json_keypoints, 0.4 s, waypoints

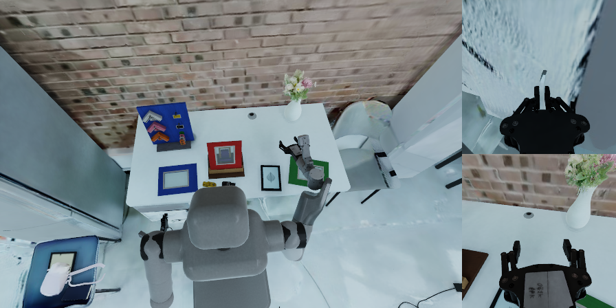R 465 -343 220, 94 21 -28, 22 -98 1, 70. L 256 353 -204, 93 0 -37, 37 0 93, 8. Camera -121 -28 1220, 47 -2 -88, -7 -100 -1
{"right": {"points": [352.4, -367.9, 253.8, 454.9, -299.0, 219.5, 474.7, -386.6, 220.4]}, "left": {"points": [144.3, 352.7, -159.3, 260.9, 353.0, -190.8, 250.7, 353.0, -216.4]}}

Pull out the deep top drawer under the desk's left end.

{"left": {"points": [91.0, 352.2, -155.2, 205.0, 352.5, -194.0, 197.0, 352.5, -212.4]}}
